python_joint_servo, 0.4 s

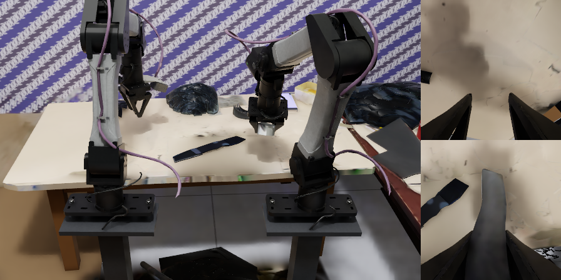R joints 21 78 45 -40 6 26, 260 -148 83, 30 1 -95, -9 -100 -4, 38. L joints -1 113 88 -65 0 58, 370 221 88, -1 1 -100, -86 -51 1, 49. Camera -800 3 677, 86 0 -51, 0 -100 0
right.servo_j([0.365, 1.354, 0.782, -0.705, 0.100, 0.447])
right.gripper.move(0.038)
left.servo_j([-0.022, 1.977, 1.539, -1.141, -0.004, 1.006])
left.gripper.move(0.049)

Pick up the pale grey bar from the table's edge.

right.servo_j([0.195, 1.282, 0.411, -0.022, 0.083, 0.117])
right.gripper.move(0.000)
